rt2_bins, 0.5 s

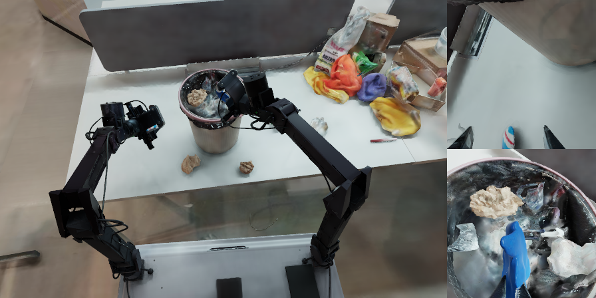R 440 -36 308, 70 47 -54, 64 -75 18, 8. L 453 228 204, 66 -48 -58, -75 -40 -52, 50. Camera -158 13 957, 54 -2 -84, -7 -100 -1

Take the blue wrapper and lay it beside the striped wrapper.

0 111 134 127 151 111 190 255 103 90 160 79 133 80 109
